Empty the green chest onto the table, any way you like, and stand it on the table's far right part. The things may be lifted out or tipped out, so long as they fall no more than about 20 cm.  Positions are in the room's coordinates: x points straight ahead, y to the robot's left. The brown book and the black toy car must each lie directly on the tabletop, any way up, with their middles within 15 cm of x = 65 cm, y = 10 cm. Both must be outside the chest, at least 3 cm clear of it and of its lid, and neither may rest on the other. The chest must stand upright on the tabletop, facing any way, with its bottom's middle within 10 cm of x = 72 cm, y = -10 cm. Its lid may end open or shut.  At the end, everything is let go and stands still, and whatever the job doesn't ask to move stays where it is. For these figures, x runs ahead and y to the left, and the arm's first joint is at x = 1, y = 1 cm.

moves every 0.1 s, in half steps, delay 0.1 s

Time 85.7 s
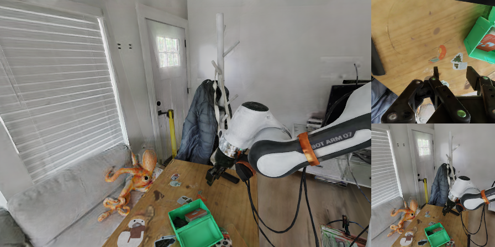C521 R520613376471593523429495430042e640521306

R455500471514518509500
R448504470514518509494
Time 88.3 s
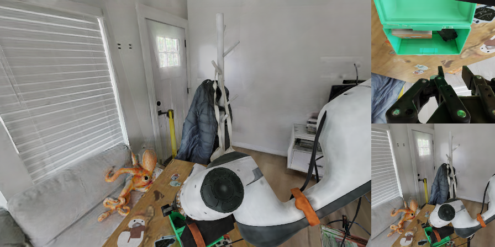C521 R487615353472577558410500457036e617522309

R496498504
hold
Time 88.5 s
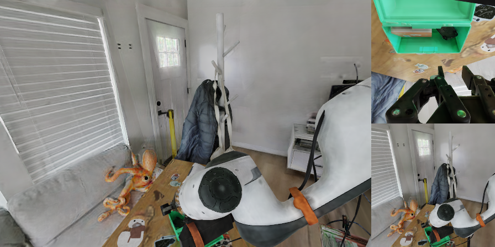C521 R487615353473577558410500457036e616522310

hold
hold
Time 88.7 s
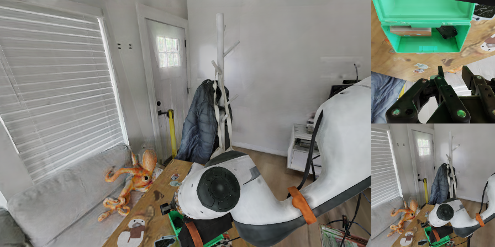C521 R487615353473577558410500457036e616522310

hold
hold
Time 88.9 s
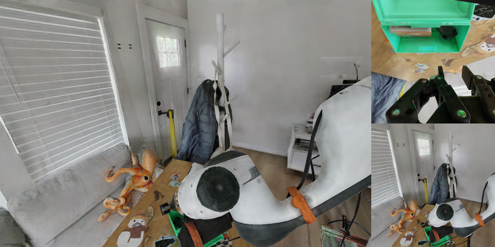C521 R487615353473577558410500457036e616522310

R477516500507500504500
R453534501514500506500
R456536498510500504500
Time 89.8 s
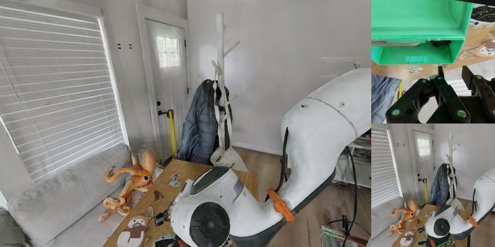C521 R480626355470571564409500458036e605526324

R496532490
R497526492
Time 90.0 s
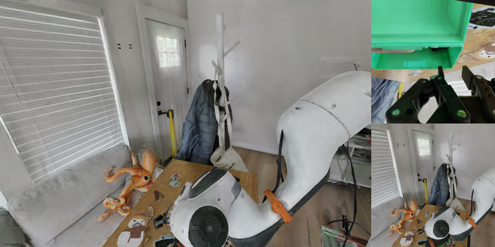C521 R479628354470571564409500458036e604526325

R499526493
R500526494
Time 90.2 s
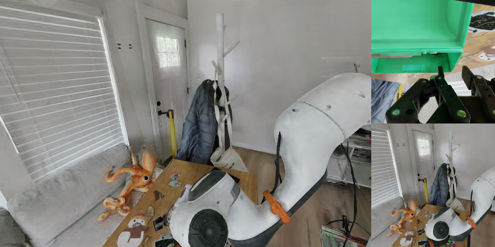C521 R479629354470571564409500458036e603527326

R500524494
R501524496
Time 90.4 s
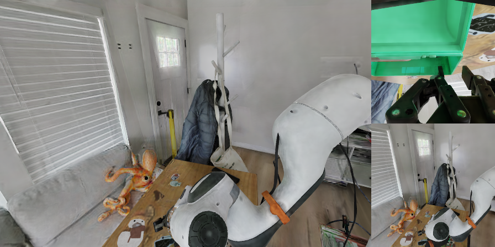C521 R479630354470571564409499458036e603527327

R501524496
R501522496
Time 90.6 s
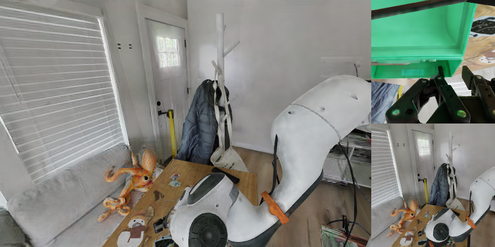C521 R479631354470571564409499458036e602527328

R501520496
R501516496
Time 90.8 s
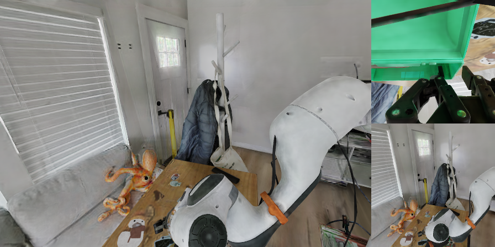C521 R479632354470571564409499458036e602528328

R501512496
R501508496501498499464
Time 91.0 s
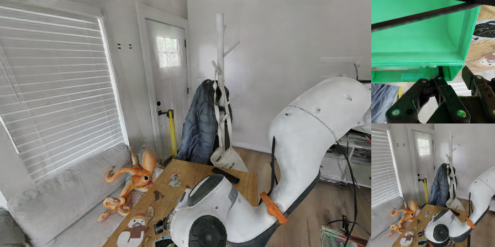C521 R479633354470571564409499458034e602528328

R503508494501498499464
R501506493501498499467
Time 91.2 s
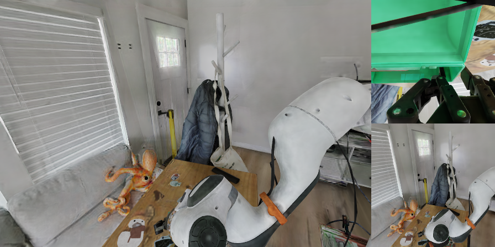C521 R479633354470571564410500457018e601528328

R501506496501498499477
R501504499500500500487
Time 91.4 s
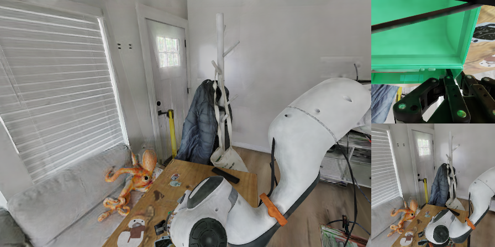C521 R479633354470571564410500457005e601528328

R503502500500500500495
R501502501500500500495
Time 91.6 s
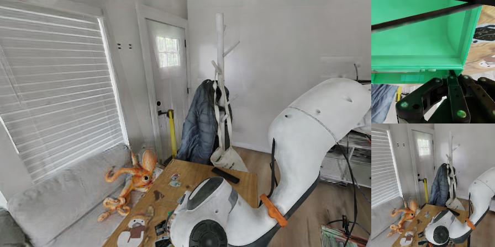C521 R479633353470571564410501457004e601528328

R501502501500500500495
R501502501
R501502501
R501502501
R501502501
R501502501
R503502500
R503502500
R503502500
R503502500
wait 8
R504476499496498499495
R506450497492494497495
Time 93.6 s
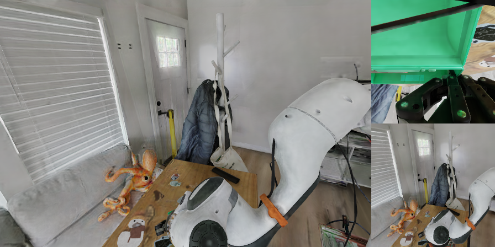C521 R479633354470570564410501457004e601528328

R511436489489478494495
R517426483487462493496
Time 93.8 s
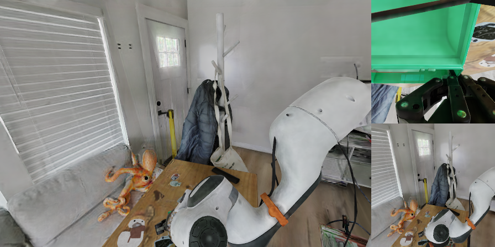C521 R479632353469573560411499455004e603527326

R524426479490450490496
R531424483494446489496
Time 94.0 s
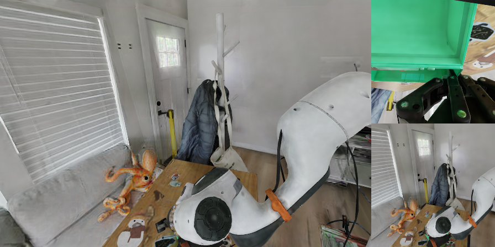C521 R480629351464578551416497446004e608525322

R534428486496446487496
R533432487497444486496
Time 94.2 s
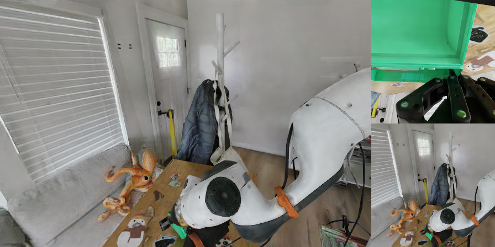C521 R482626350461581543423497436004e613523317

R531442489497444486496
R528450486496442484496
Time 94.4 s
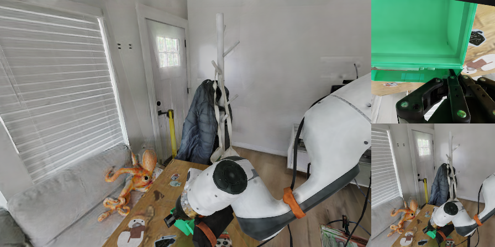C521 R485624350459584535432498427004e616522313

R526458483497442483496
R523462483496442482496
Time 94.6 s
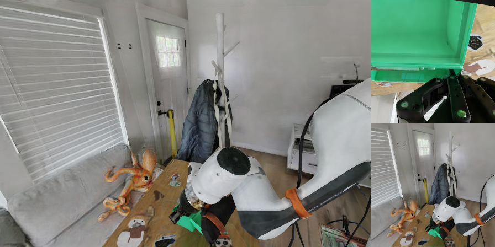C521 R488622349459588526443498418004e620521311

R520466483497440480496
R523468483496440476496
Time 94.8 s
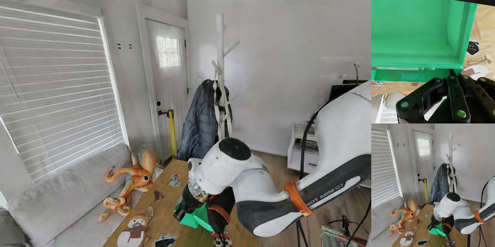C521 R489622349460589521451499413004e621521311

R520470483497440475496
R517466483497440472496
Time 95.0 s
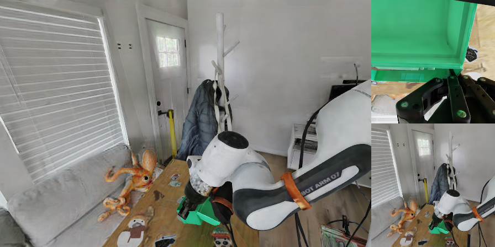C521 R492622350464592515462501407004e623521311

R510466484497440472496
R507466484497440472496
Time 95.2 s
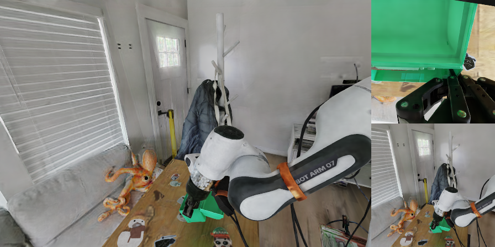C521 R496622350471595510477503403003e623521312

R503470486497440472496
R499476487497440472496
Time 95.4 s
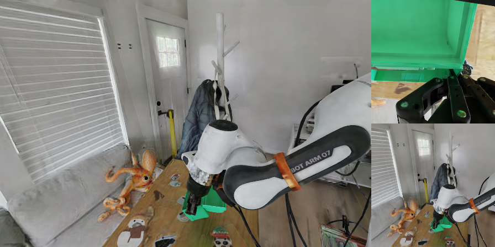C521 R498621350476597508486505401003e623521313

R492482489499442470496
R489486491499442470496
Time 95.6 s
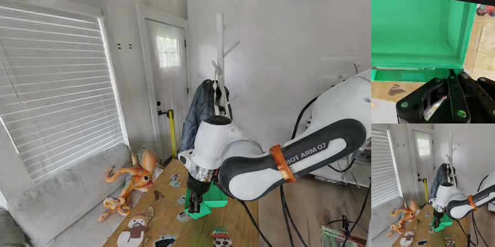C521 R500621351484599505501505400003e621521314

R486488497503442469496
R486490503506442469496
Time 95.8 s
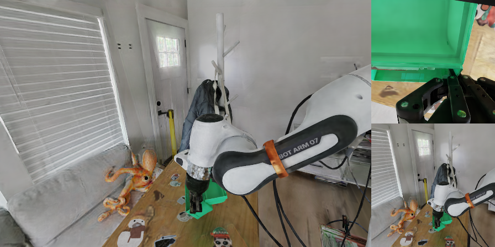C521 R501621351489599504510505401003e619522315

R484492507507442468496
R484494507509442469496
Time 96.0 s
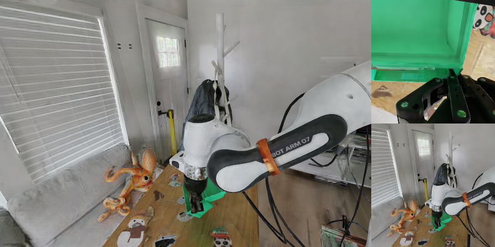C521 R502623352497600506522507403003e616522317

R482496507510444468496
R482496507511446466496
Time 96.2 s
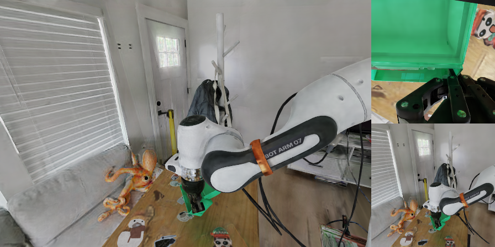C521 R503624354504599509534507406003e613523319

R480498506514448466496
R477498506516450465496
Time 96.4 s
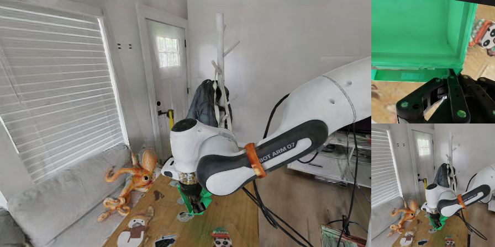C521 R504625355511598514545508411003e609524321

R475500503519452465496
R473500501520454463496
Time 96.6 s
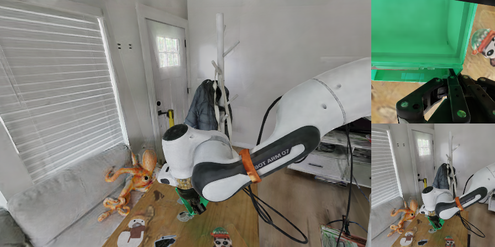C521 R504628357520595524556509418003e605526322

R472502500523458463496
R472502500526462463496
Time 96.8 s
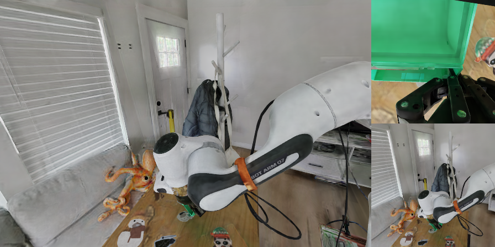C521 R504629357524592530562509422003e601527323

R472500497528470461496
R472500494531476461496
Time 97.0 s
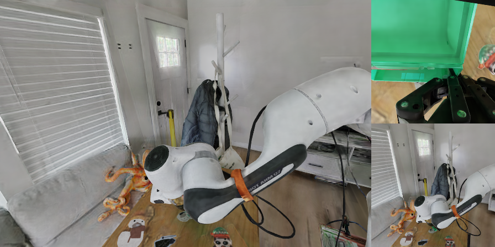C521 R504631358530587540569509428003e597529324

R472492491530484456496
R469488489529490455496
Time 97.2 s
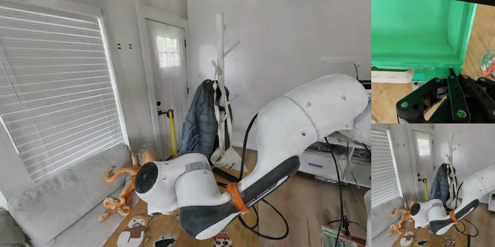C521 R504632359536579549574508433004e591532324

R473478496523496452496
R475472503521500451496
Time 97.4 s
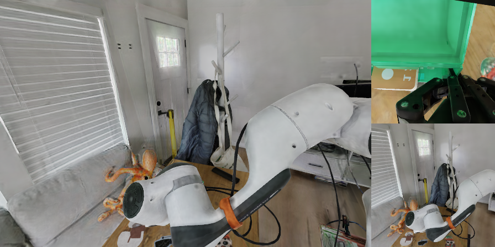C521 R504632359544570556576504435003e585537323

R480468511517504449496
R483466514516504448496
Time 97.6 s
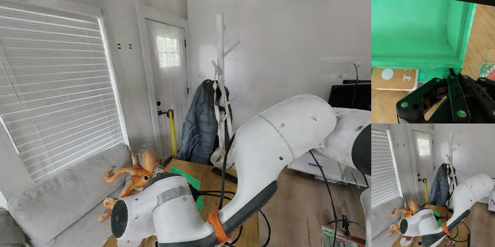C521 R505631360552560560575500434003e578542323

R486470514517506449496
R489472511516506453496
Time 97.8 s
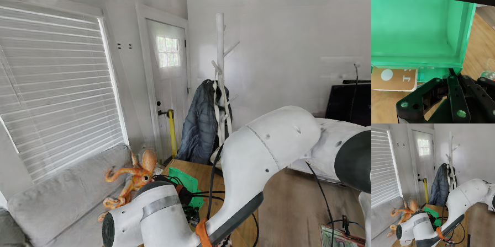C521 R505629362560550563574495433003e572548322

R489476506513504462496
R490480501510504470496
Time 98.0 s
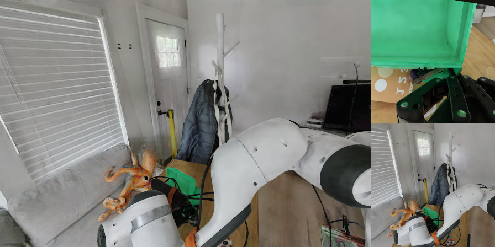C521 R506629364565539565573492432003e568553321

R492478500510504476496
R497478500510502476496
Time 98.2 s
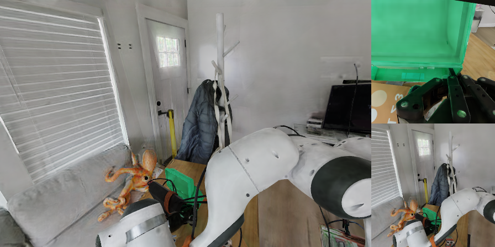C521 R506629365567533566572492431004e565557320

R499478501511502477496
R497480497506502480496
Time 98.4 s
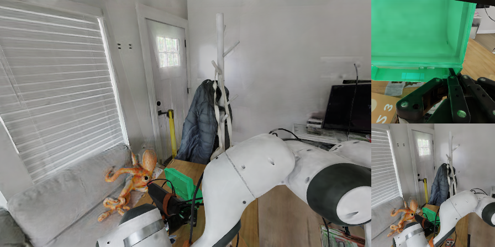C521 R507629367569527568571492431004e564559320

R494482491501502484496
R492482489496502490496
